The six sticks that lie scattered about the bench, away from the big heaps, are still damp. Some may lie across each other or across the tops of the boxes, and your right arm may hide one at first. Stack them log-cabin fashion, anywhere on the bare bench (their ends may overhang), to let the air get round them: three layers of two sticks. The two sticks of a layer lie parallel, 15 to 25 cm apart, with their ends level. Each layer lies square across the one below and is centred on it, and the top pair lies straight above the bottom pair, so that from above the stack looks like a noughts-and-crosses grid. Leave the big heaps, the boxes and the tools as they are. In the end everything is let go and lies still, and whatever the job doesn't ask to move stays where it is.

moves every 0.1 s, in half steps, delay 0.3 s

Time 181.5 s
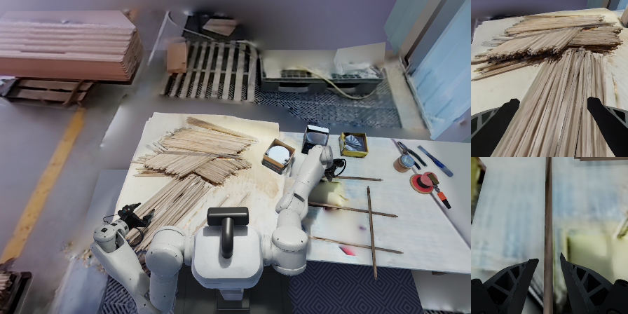C559 R636830423550586507492513401031e560771352 L396801366532558575592498461083e428783263

R500536500
R499520498
R500506500
hold
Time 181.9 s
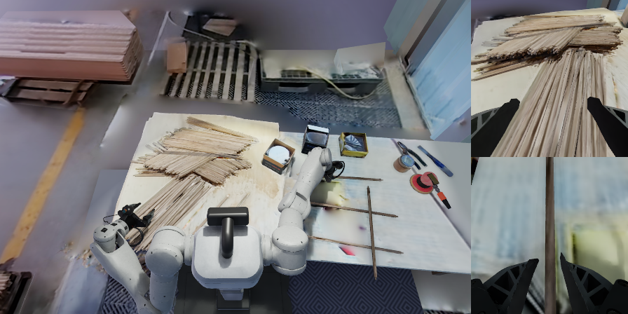C559 R636838424550586507492512401031e562770353 L396801366532558575592498461083e428783263

hold
hold
R500500500499498498468
R500502500499498498468
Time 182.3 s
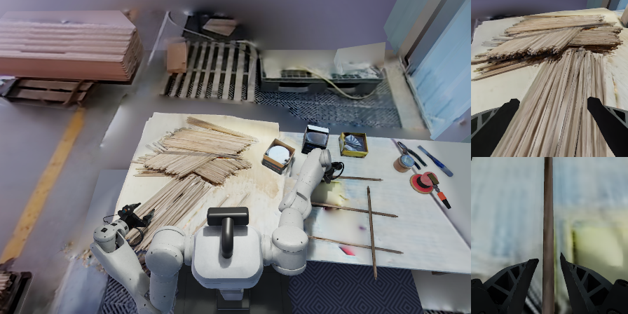C559 R636838424550586506492512401031e563769353 L396801366532558575592498461083e428783263

R500502500500498500483
R500502500500498500489
R500502500500498500489
R498502501500500500489
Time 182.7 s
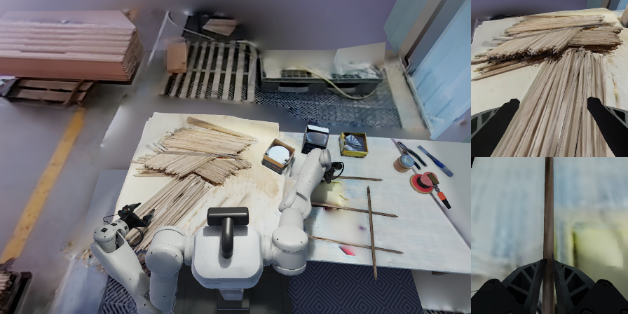C559 R637838424551586507492512401011e563769352 L396801366532558575592498461083e428783263

R497490499
R497478499
R500454496500496500490
R501438488500492500490
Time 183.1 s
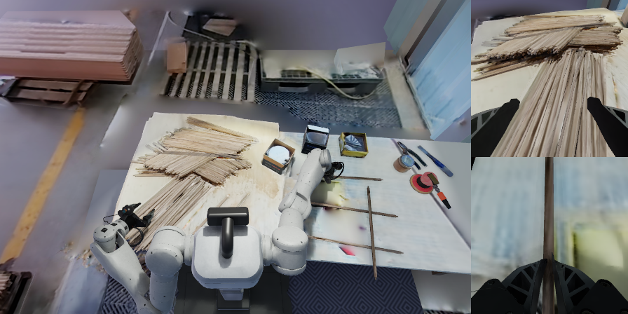C559 R636838424551586507493512401011e562770352 L396801366532558575592498461083e428783263

R498454458500478500490
R494480429499462498490
R494498399496454497490
R492498391496450497490
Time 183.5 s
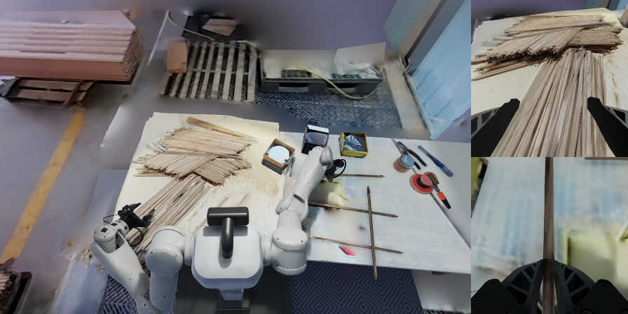C559 R635828421549587511503511401011e559776346 L396801366532558575592498461083e428783263

R493496388497450495490
R493496388497448495490
R496496380493442490490e641484265
R492500378490442489490e625438278
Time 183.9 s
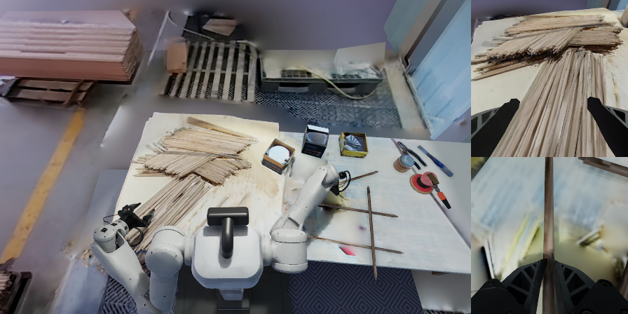C559 R631828399540587530543511410011e563787315 L396801366532558575592498461083e428783263

R488502382491444491490
R489500384494444492490
R490502383494446492490e564350347
R489502381494444492490e559320367
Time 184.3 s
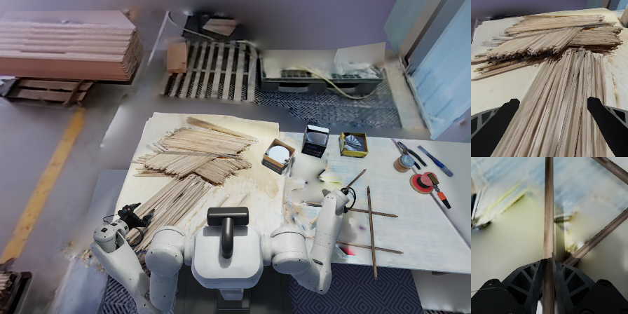C559 R628828377528586543576507436011e582776276 L396801366532558575592498461083e428783263

R490504383491446491490
R489506388492450493490
R492516425495466496490
R500530453495482498490
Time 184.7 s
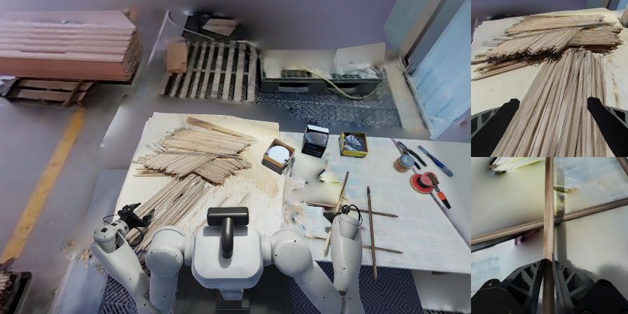C559 R624828356513586550596502471011e591752253 L396801366532558575592498461083e428783263

R499534480497492499490e486524496
R499534494e481542499
R495520507
R497510506
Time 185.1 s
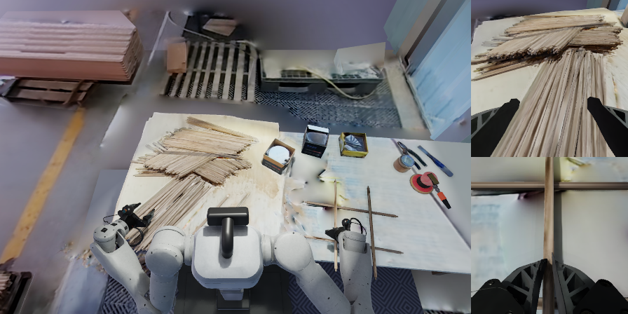C559 R624833347509587548599499484011e591741248 L396801366532558575592498461083e428783263

R499504503
Re495510498
Re495510498
hold
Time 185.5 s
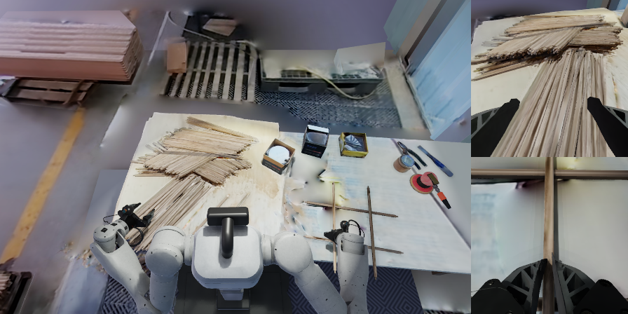C559 R624836347508587549599500483011e589746248 L396801366532558575592498461083e428783263

hold
hold
R499498503500500500531
R499498503500500500531
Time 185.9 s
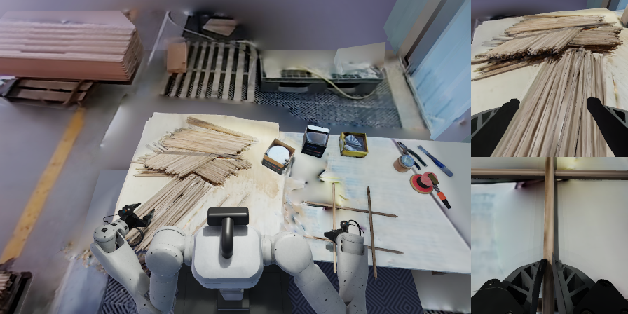C559 R624836347508587549599500483011e589747248 L396801366532558575592498461083e428783263

R499490503500500500523
R500480500500500500505
R494454501500498500500e486498487
R488434502500496500500e484492483
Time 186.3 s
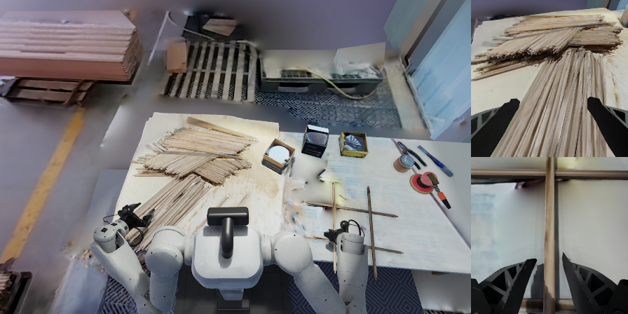C559 R624835347508587549599500483040e588746248 L396801366532558575592498461083e428783263

R452422516502478499500
R416422521497462499500
R386440524495448498500
R368456529496442497500e523480513
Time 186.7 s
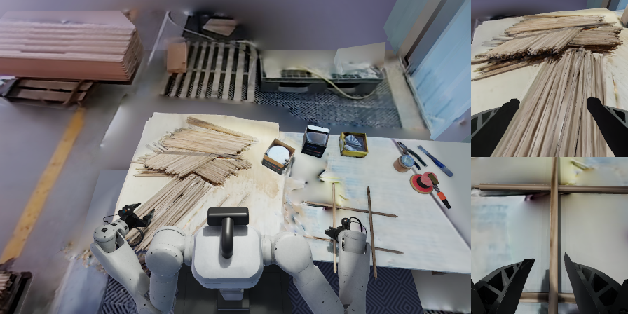C559 R619824349504587550600501490040e588744246 L396801366532558575592498461083e428783263

R360480526495440498500e526502524
R360490531497440499500
R357498525496440500500
R359500520495438498500e558510571
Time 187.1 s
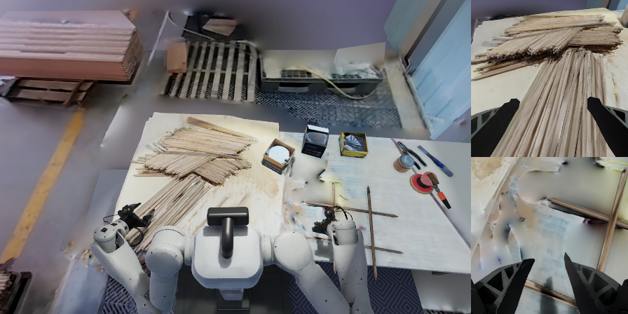C559 R593814354487589544595499530040e593737249 L396801366532558575592498461083e428783263

R359502516496438497500e556518586
R358498518499440498500
R358498509496440497500
R359498507496438497500
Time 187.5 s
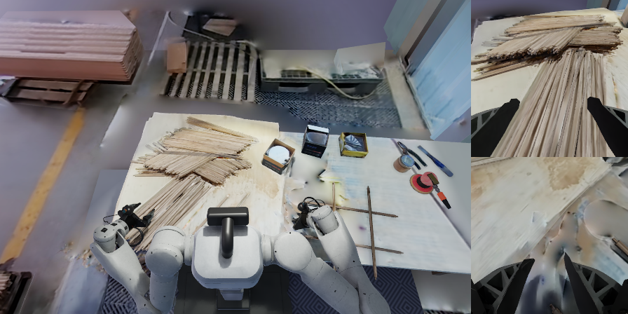C559 R565814359471590532573500568040e604737265 L396801366532558575592498461083e428783263

R363500502497438495500
R368504497499438494500
R372508493500438491500
R368512490500438491500e388420729
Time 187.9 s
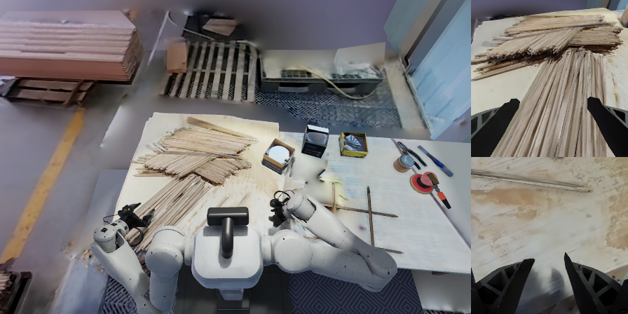C559 R531814361461591513532501595040e610726306 L396801366532558575592498461083e428783263

R361512485502436495500
R363512484502438495500
R361508481500440496500
R359508482501440497500
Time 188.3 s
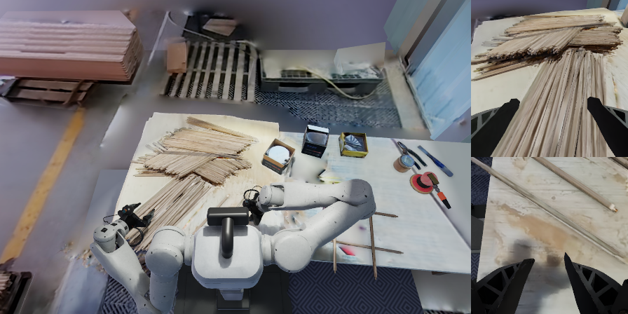C559 R503816358464593496488500599040e592711348 L396801366532558575592498461083e428783263

R359508482503440496500e318484567
R359508482503440496500e311482541
R372506484505446497500
R381506488506452499500
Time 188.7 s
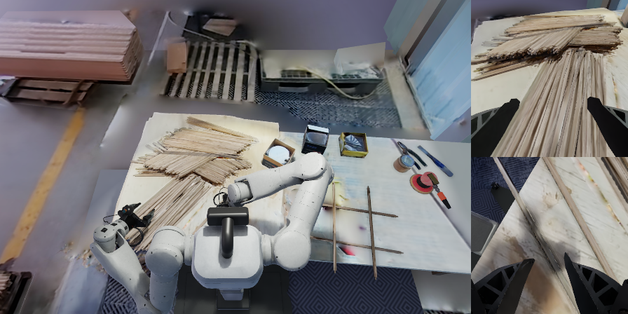C559 R478818354471594482451501587040e563709366 L396801366532558575592498461083e428783263

R420504490502468499500
R455502496502484499500e436486486
R484502499e468482490
R497502504
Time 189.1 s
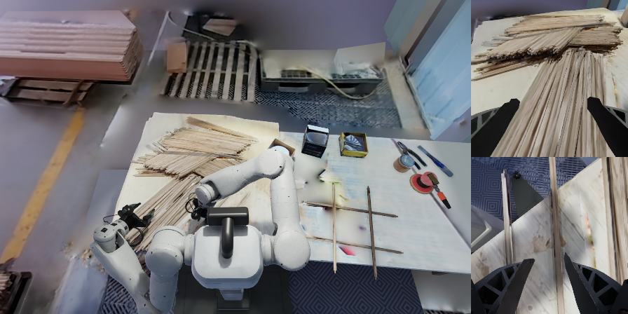C559 R455819350480595476423500564040e534707369 L396801366532558575592498461083e428783263

R500502504
hold
hold
hold
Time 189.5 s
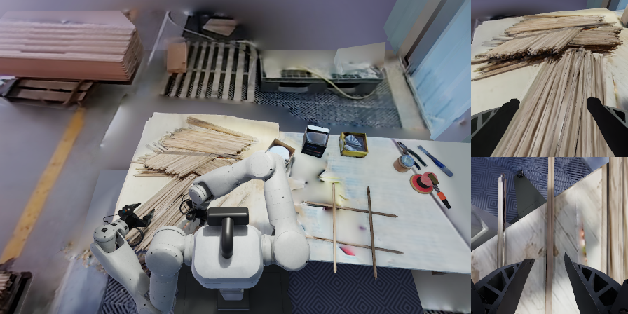C559 R454819350481595476422500563040e529707368 L396801366532558575592498461083e428783263

hold
R500510500
R500520500
R502550499
R502572499
R503576496e468536499
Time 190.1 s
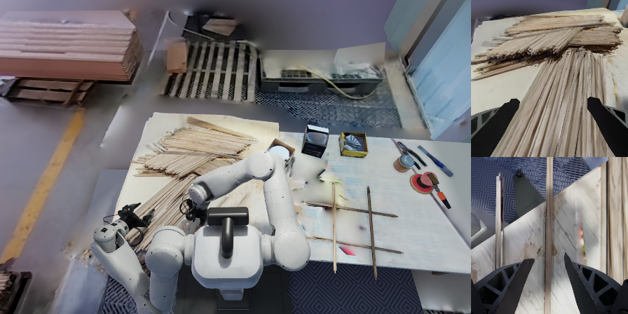C559 R454821351481595476422500563040e528709368 L396801366532558575592498461083e428783263

R501568497e466530495
R503544501
R504522500
R500508500
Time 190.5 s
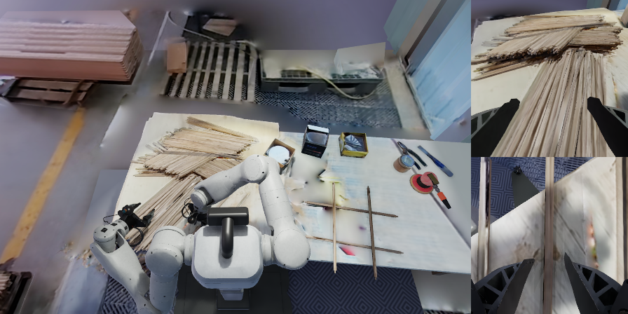C559 R454836350481595476422500563040e523715368 L396801366532558575592498461083e428783263

hold
Re494494497
Re494492497
hold
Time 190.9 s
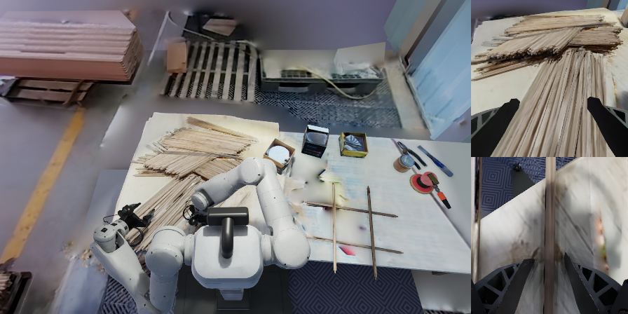C559 R454838351481595476422500563040e522717368 L396801366532558575592498461083e428783263

hold
hold
R500500500500502500460
R500500500500502500460
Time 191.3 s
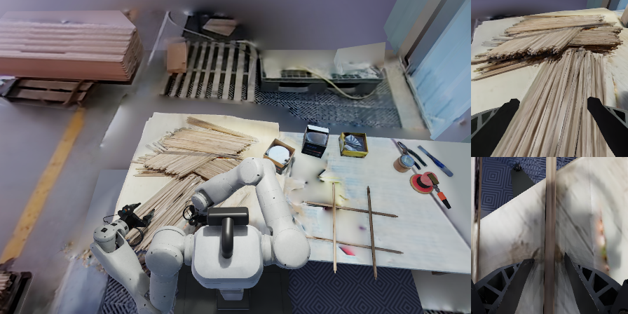C559 R454838350481595476422500563040e521717368 L396801366532558575592498461083e428783263

R500500500500500500474
R500500500500500500490
R500500500500500500490
R500500500500500500490
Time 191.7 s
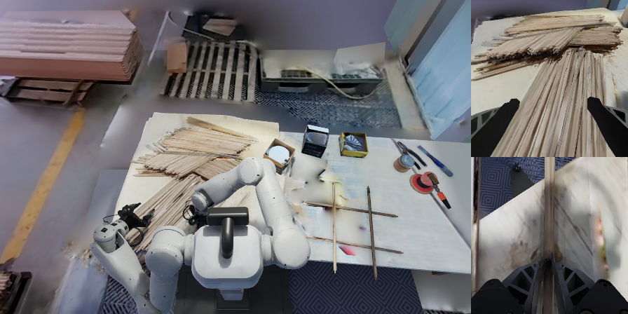C559 R454838351481595476423500563011e521716367 L396801366532558575592498461083e428783263

R500488500
R500476500
R507440501498502501490
R517412502
R556396507501510502490
R592396508503516501490
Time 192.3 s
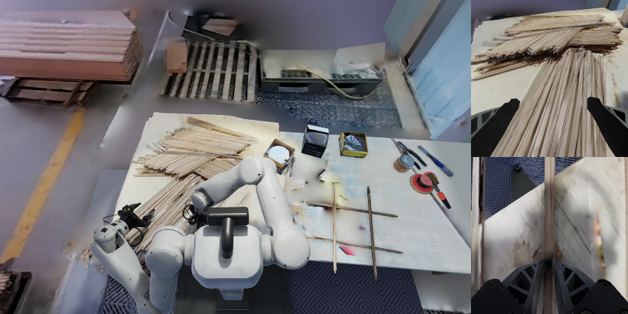C559 R455830350481595476423501564010e527709367 L396801366532558575592498461083e428783263

R620396509502518499490
R630394506500518500490
R640398508500520500490
R639402506501522502490
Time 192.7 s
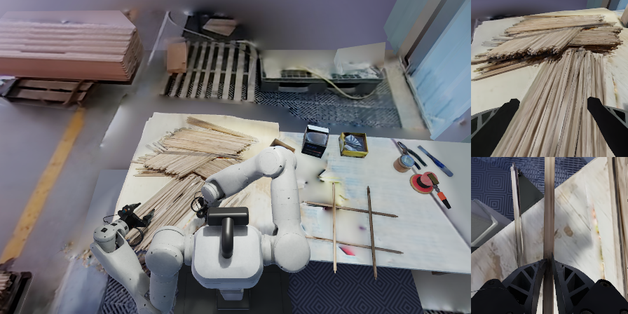C559 R472811352478595478430500571010e545694363 L396801366532558575592498461083e428783263

R638428504501522502490
R635454503503522501490e649500388
R635480499500522500490e639528386
R631494496498522501490
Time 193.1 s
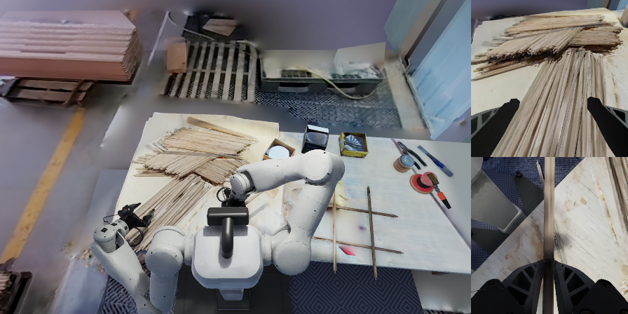C559 R505792354475595483443500582010e579682343 L396801366532558575592498461083e428783263

R632498494498522501490
R632498494501524502490
R631498492502524504490e564566347
R628496489502524504490e518516366
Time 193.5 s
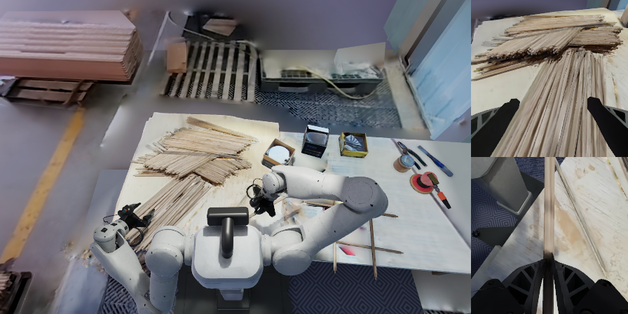C559 R530790353474595485454501589010e600686321 L396801366532558575592498461083e428783263

R635496490501524502490
R645498487501526497490
R643500484501526497490
R640500478500524500490
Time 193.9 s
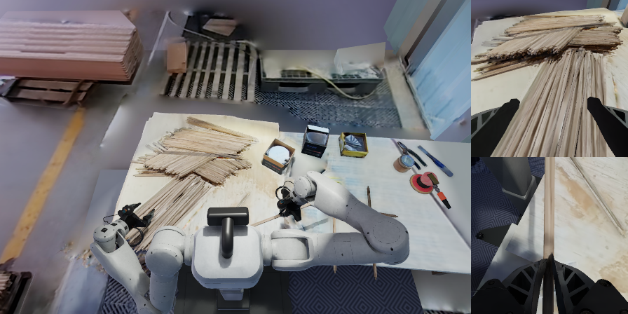C559 R561790350470595490470500595010e606689294 L396801366532558575592498461083e428783263

R638508475500524500490
R640516474501524497490
R640544469501524497490
R641570467499524498490
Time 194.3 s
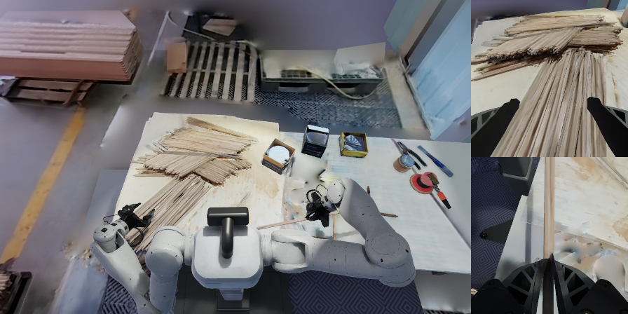C559 R586790346469595495484500599010e602684285 L396801366532558575592498461083e428783263

R635586460498524501490
R637590459497522499490
R636592458497522499490
R632592460499522498490
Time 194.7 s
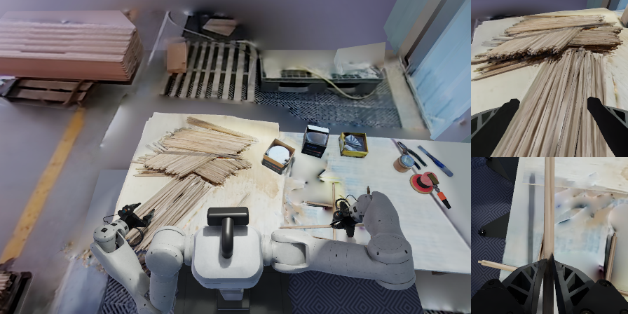C559 R617805339469595501502499600010e606692287 L396801366532558575592498461083e428783263

R604590466499518498490
R575586474497512499490
R537572485497506499490
R515558494
